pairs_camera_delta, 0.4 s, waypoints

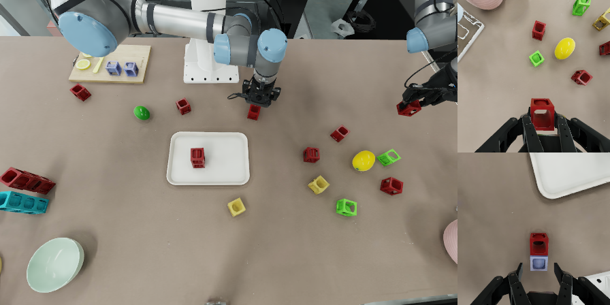R 123 -223 797, 2 18 98, -96 -26 7, 72. L 669 -170 709, -4 41 91, -98 -18 4, 45. Camera 700, 5 -41 -91

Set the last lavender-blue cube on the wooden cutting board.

R: position x=+5 y=-9 z=+7 rotation rx=+0.7 ry=+0.2 rz=+0.7 grip=-1 | L: position x=+0 y=+0 z=+0 grip=-40
